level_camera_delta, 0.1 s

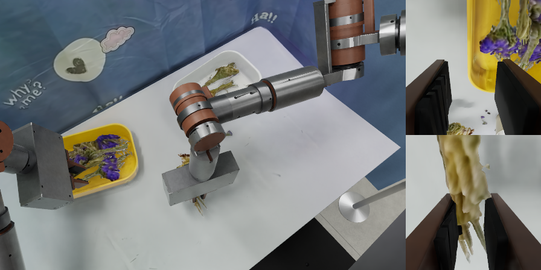R -13 721 165, -7 99 -8, 93 9 36, 15. L -268 655 188, 26 96 10, -32 -1 95, 26. Camera 809, 0 92 40, 100 0 0

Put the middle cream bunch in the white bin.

R507478534500518500498 L500500500500500500499
